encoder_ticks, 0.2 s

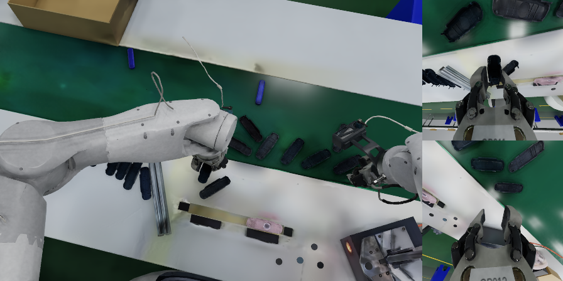R joints 44 -71 -91 -90 35 -28 23, 480 -301 100, 18 18 -97, 71 -71 1, 37. L joints 10 -72 7 -79 -12 48 -69, 436 57 54, 1 0 -100, -15 -99 0, 27. Camera 135 -21 975, 37 9 -92, 23 -97 0
2548,1241,1011,1025,2445,1728,2307,37,2157,1228,2126,1152,1914,2598,1262,27

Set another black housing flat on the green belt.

2548,1241,1011,1025,2445,1728,2307,37,2147,1243,2138,1194,1922,2513,1242,12
